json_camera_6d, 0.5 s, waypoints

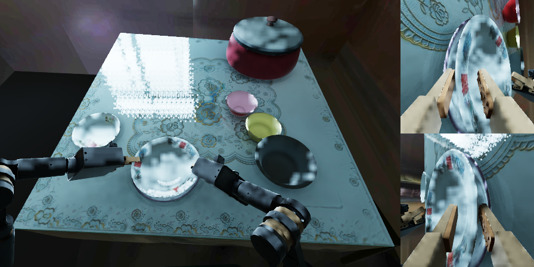R -6 103 548, -60 -13 79, 63 53 57, 20. L -196 80 557, 68 3 73, 69 -37 -63, 20. Base. Head -2 54. Camera 557, 2 -58 -81
{"right": {"position": [-0.006, 0.103, 0.548], "rotation": [0.495, -0.836, 0.239, 0.629, 0.534, 0.565], "gripper": 0.020}, "left": {"position": [-0.196, 0.080, 0.557], "rotation": [-0.247, -0.930, 0.272, 0.689, -0.366, -0.626], "gripper": 0.020}, "base": [0.000, 0.000, 0.000], "head": [-0.036, 0.949]}

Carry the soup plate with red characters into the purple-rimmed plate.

{"right": {"position": [0.024, 0.098, 0.529], "rotation": [0.494, -0.835, 0.242, 0.625, 0.535, 0.568], "gripper": 0.019}, "left": {"position": [-0.226, 0.068, 0.547], "rotation": [-0.258, -0.926, 0.277, 0.682, -0.377, -0.627], "gripper": 0.019}, "base": [-0.001, 0.000, -0.001], "head": [-0.034, 0.947]}
